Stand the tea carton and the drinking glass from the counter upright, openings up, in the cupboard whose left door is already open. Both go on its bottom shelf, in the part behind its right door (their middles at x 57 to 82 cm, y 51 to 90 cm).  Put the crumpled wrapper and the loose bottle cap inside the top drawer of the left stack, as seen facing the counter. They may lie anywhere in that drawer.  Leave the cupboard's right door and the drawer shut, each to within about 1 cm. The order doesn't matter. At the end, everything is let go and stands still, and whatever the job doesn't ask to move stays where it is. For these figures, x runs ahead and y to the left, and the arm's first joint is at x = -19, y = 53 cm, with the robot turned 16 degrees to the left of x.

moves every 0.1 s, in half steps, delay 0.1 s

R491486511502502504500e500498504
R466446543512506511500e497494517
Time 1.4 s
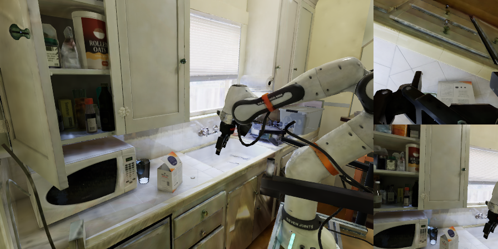C514 R546597484484597520453510412088e646511397

R429384588525512526500e494486535
R394310637538518542500e487480559
R414344614528516535500e485480554
R402304635533520542500e476474567
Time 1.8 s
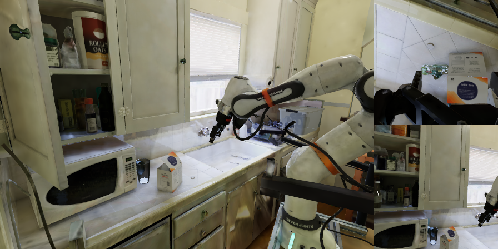C514 R536580496472590533447514417088e646510400

R392256657540524555500e464470579
R413302628532518544500e468476567
R413264637535518552500e460474574
R415226640541518561500e450474580
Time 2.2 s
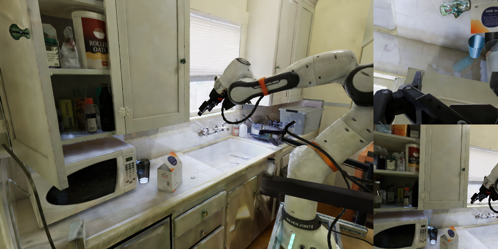C514 R523548515455573552435514425088e644507408

R433282609533514547500e457480563
R440264601534514549500e451480566
R444256590536510553500e445482563
R457310567527508541500e453486549
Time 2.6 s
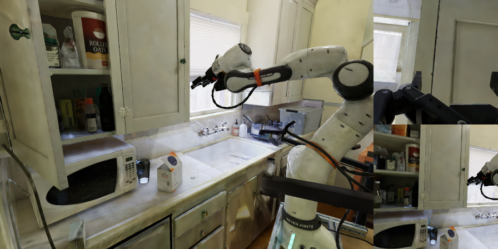C514 R514513530442547567427508432088e640505416

R464318558527506538500e453486547
R469338542524504535500e455488539
R474364533523502529500e461492533
R482412524515502518500e470494524
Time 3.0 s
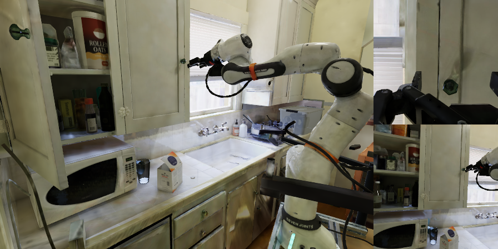C514 R510486537437525573425501434088e636504422

R486452517508500509500
R490476513504500505500
R494484510
R496486507
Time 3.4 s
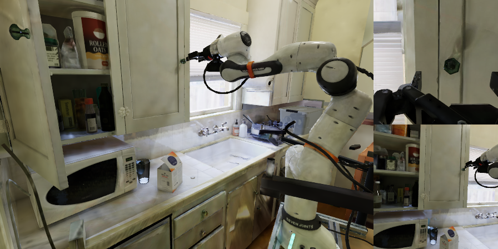C514 R508480539436520574425500434088e633503425

R496486507
R496488507
R497492505
R498496503
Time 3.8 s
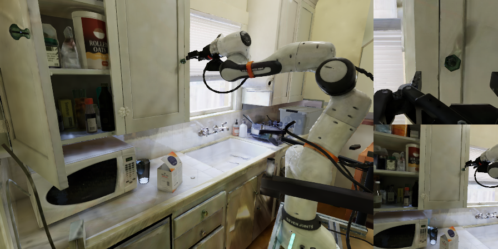C514 R508478539435518574424500434088e633503425

hold
hold
hold
hold
R480506519500500500484
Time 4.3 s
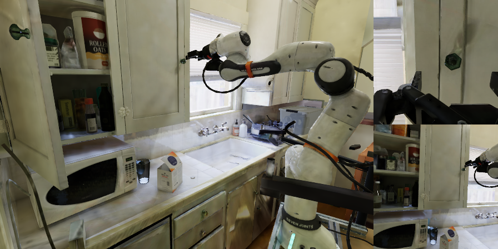C514 R508478540436518574424500435088e632503426

R458510538500500500484
R449510545500500500488
R442510550500500500486
R441506551500500500488
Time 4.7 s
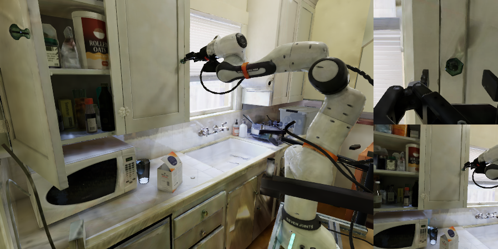C514 R504480544436518574424500435072e628502428

R451502546501500498489
R460500542
R477498528
R487496518
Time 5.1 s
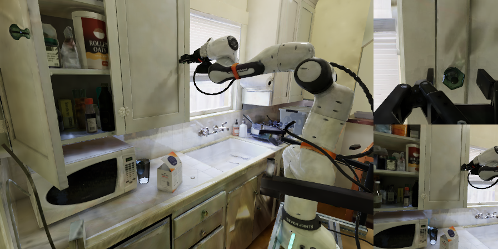C514 R496481549436518574424499435060e620502432

R497496510503500499460
R501496505500500500460
R504498505500500500460
R504500505500500500460
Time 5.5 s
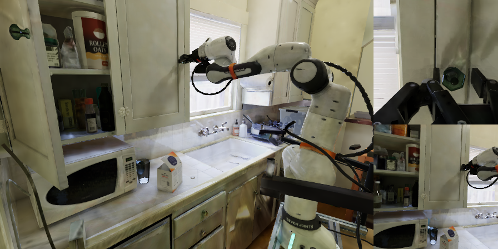C514 R495480551436517575424500435041e617502433

R502502504501500498464
R498502499501498498470
R498502499501498498470
R498502499501500498470
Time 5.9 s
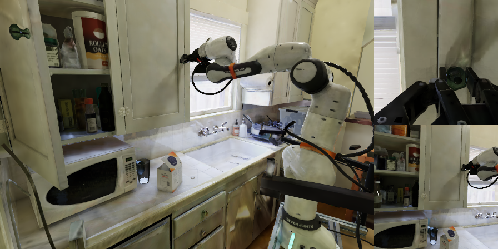C514 R496480551436517575424500435030e617502433

hold
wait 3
R508502486501502498490
R519502471501506498490
R535502446501512498490
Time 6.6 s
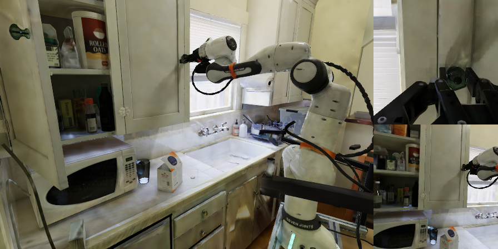C514 R496480551436517575424500435030e618502432

R550502425499516497490
R549502422498514499490
R554502409498514499490
R556502398498514499490
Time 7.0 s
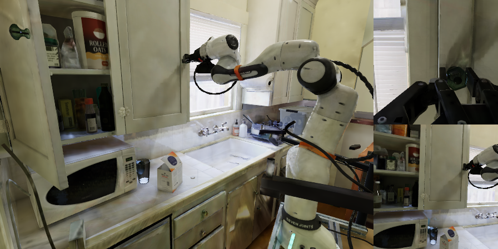C514 R500480545442517579419500441030e621501427

R554502397498514499490
R552502389501516498490
R550502381501516498490
R544502387503516499490
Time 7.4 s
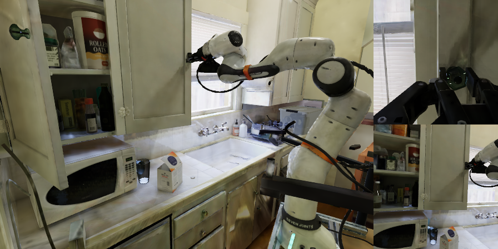C514 R506480535448519584415499448030e628502418

R540502382503516499490
R536502377504516500490
R531502386504514500490
R525502380504514500490
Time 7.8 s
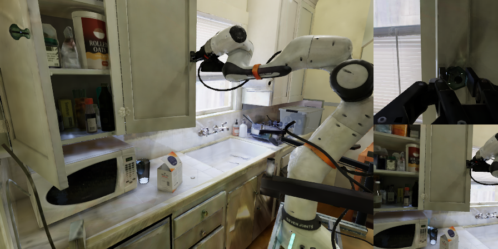C514 R512480523457520588410499456031e635504410

R521500378505514499490
R516500387505514499490
R511500384507514500490
R506500386507514500490
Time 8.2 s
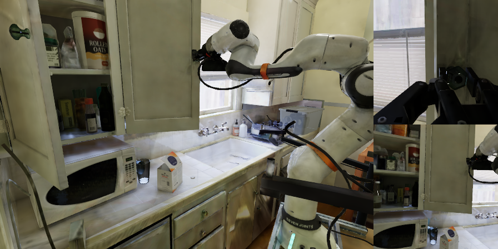C514 R515481509464520591407499464030e639507403

R502500393506514501490
R498500418504508500490
R494500430504506500490
R491500439504506500490
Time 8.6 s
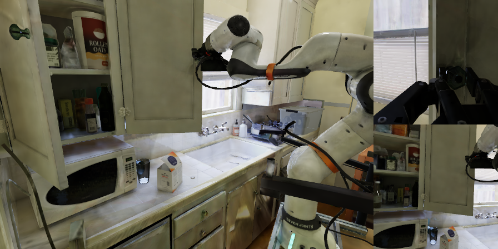C514 R517481497471519594404500470030e641508398

R492500442504506500490
R491500444503506502490
R490500453
R489500459
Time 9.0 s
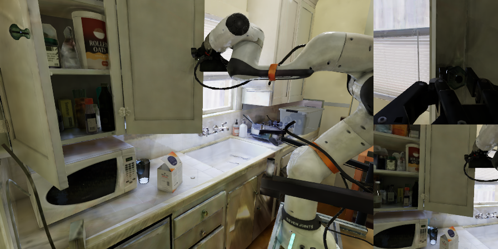C514 R517481491474518595404500473030e642509396

R489500464502504501490
R488500465
R489500464
R489498464502504501490
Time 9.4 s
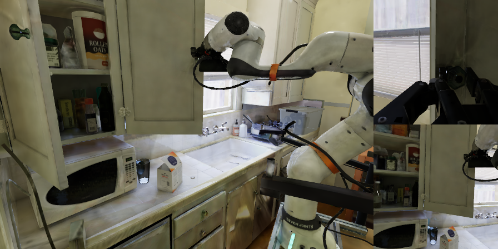C514 R516481488475518595403500475030e642509395

R487498470
R489498475
R489498482
R488498484
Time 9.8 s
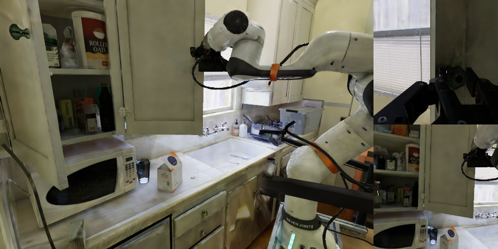C514 R516481486477518596403500476030e641510394

R490498485
R490498485502500501525
R489498487502500501525
R490498490502500501525
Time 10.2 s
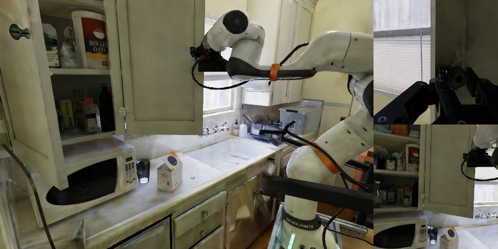C514 R516481485477518596403500476034e641510394

R498498499500500500516
R508498507499502502507
R513496510
R511498509
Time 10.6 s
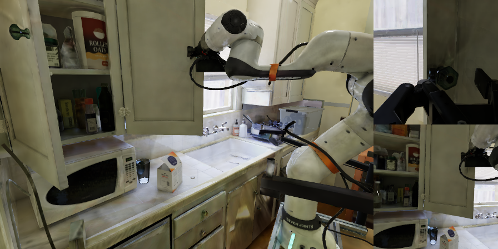C514 R514481483476518595403501475055e640509394

R510500506
R508500502
R506500501
R505500499
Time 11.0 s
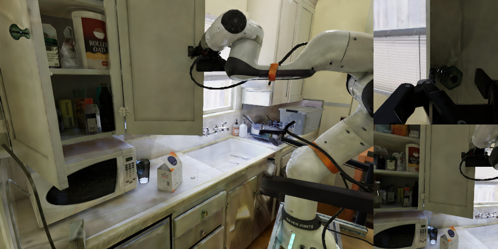C514 R514480484477518596403500476055e640509393

R504502498
R502502497
R501504498
R501504498
R501504498
R501504498
R501504498
R501504498
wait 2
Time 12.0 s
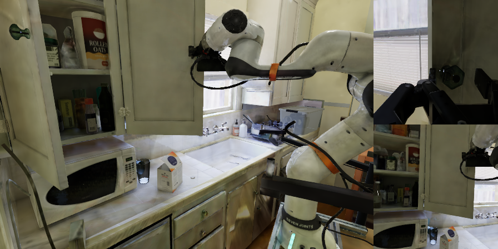C514 R515480484477518596403500476055e640510393

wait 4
R506496478
R510492455
R520490433501500498500
R531492418500500496500
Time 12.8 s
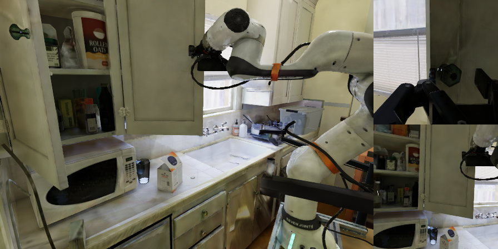C514 R515480481475518595403499475055e642510393

R544520447496490486500
R557548482493480480500
R552550507495482481500
R548560525493478480500
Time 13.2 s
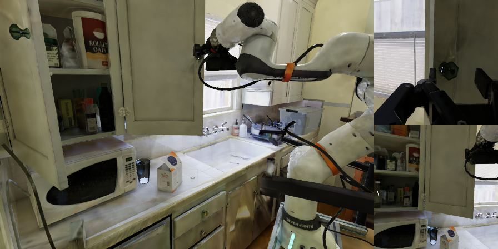C514 R520482473471521593405503469055e649514393

R544566532494474478500
R538564531494472478500
R541568533494470478500
R543570534497468477500
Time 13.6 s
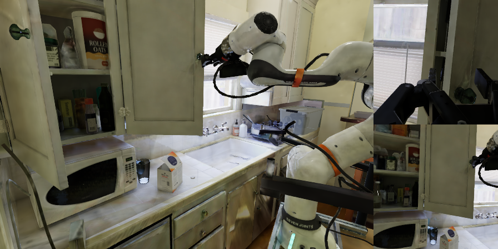C514 R527491479463529588410510458055e660519397

R539566532497470477500
R538570534497468477500
R534572533496466479500
R529568533497468482500
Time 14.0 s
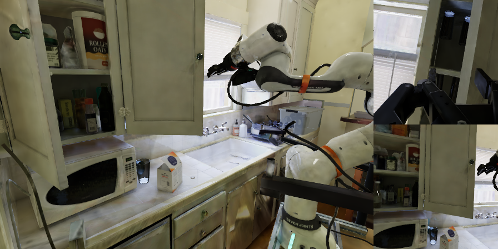C514 R533501485454536581418518446055e669525404

R524572535497464482500
R519574536496462484500
R513566533495466485500
R506568533494464487500
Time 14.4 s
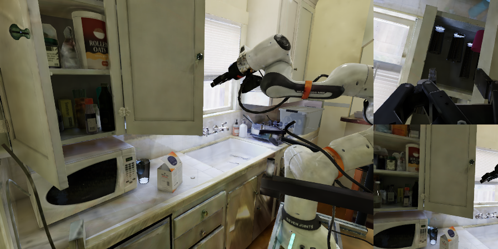C514 R537513492445544571430523432055e677531412

R501570535491462488500
R498560531493466489500
R490562533490464490500
R485562535489460491500
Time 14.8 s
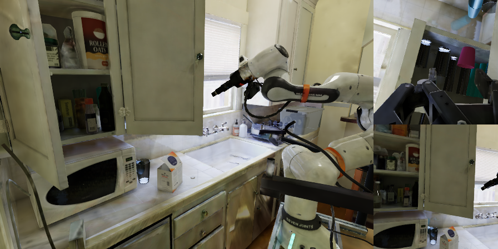C514 R538524498437551558444522420055e681536422

R486550529491466492500
R478550534488464493500
R474550538486462492500
R480536535490470494500
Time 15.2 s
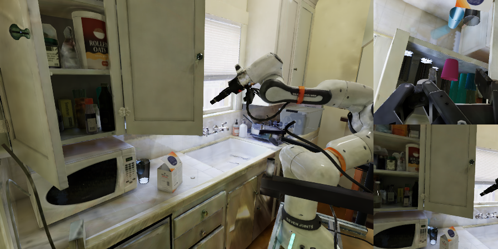C514 R535535502430558542460517410055e682541433

R475542539488468493500
R474548541487466490500
R482540536490472490500
R480546539487468490500
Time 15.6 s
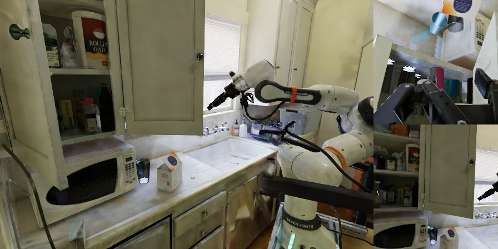C514 R531544507426562525476511404055e681544444

R479554541487466490500
R483550538489468491500
R479556541488468493500
R479560541488466493500
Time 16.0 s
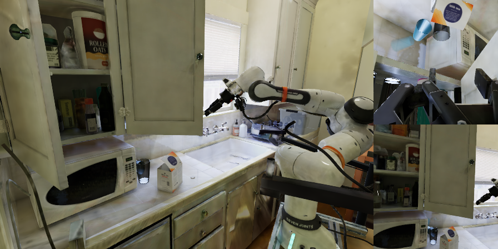C514 R527553511425566509492504400055e677547456

R480558539490468494500
R479562541489466496500
R479566541488466498500
R480570544488466498500
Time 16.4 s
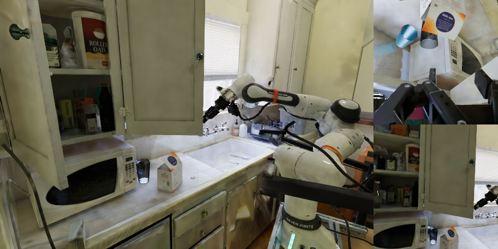C514 R523564515427568492508497400055e672552467

R480574544488466500500
R478574543487468502500
R479574541486468504500
R487548534490478501500
